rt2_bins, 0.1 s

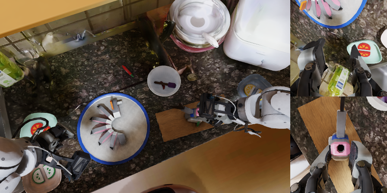R 354 -254 72, 36 59 -73, 86 -51 1, 32. L 411 184 169, 28 -29 -91, -50 77 -40, 40. Camera 238 -5 812, 31 -12 -94, -35 -94 0

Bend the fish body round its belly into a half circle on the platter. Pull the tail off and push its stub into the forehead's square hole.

0 128 128 128 128 128 128 255 128 128 128 128 128 128 170
